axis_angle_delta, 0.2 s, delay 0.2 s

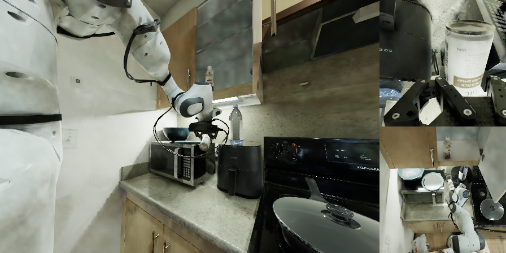R 646 -73 313, 63 14 -76, -12 99 8, 53. Camera -29 -287 359, 90 44 6, 44 -90 1

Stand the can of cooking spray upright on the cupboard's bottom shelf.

position: -1.3 -1.7 12.6; rotation: 0.09 -0.99 0.07 17.1; gripper: 1.3
